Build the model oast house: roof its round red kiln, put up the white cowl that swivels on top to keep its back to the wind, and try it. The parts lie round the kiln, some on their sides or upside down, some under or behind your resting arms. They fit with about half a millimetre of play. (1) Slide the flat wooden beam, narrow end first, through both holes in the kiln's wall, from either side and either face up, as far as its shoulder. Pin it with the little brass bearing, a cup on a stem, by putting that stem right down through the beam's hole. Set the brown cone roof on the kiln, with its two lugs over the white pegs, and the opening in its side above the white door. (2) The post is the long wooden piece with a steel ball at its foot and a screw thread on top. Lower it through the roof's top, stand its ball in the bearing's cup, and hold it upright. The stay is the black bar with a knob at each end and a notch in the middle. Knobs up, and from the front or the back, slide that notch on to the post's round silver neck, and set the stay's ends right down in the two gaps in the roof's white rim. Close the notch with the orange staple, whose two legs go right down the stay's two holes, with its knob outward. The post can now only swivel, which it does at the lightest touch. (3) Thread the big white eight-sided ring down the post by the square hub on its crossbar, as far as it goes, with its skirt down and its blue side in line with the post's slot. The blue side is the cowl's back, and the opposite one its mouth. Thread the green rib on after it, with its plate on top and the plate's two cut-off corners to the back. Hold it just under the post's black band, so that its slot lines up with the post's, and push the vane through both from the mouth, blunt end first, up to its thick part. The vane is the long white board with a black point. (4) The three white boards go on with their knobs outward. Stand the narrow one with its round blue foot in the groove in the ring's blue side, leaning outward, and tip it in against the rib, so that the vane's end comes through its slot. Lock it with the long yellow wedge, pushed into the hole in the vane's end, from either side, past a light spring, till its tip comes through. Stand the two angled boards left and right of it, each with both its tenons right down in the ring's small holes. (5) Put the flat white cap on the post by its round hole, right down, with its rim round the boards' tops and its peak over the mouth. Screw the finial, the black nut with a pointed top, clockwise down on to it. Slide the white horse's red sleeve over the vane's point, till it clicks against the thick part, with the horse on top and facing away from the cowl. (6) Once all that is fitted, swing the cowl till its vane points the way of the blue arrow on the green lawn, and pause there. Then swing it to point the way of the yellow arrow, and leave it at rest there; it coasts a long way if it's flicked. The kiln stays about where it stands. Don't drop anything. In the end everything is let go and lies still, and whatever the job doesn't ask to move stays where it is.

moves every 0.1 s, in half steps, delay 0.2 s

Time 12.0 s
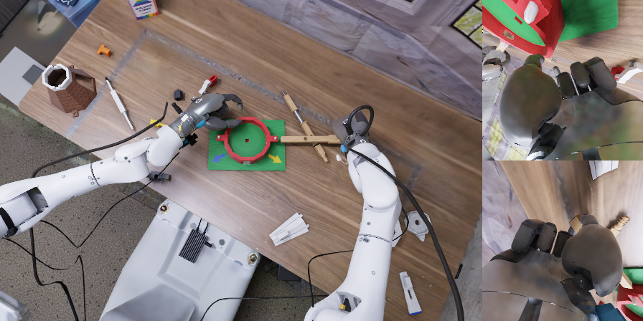C577 R577727320537593499499499400022e541646207 L497723336576565499501500600029e370677261

hold
L511508496
L520516494
L522516493500498498500
L519512496
L515512497
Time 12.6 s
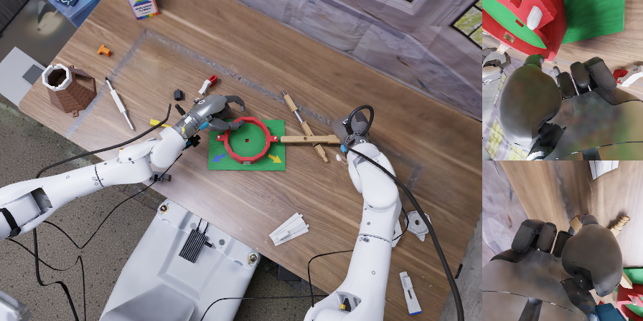C577 R577727320538593499499500400022e541646207 L500726336576565500500500600029e373678261

L513510499
L508504500
L508504500
L510506502
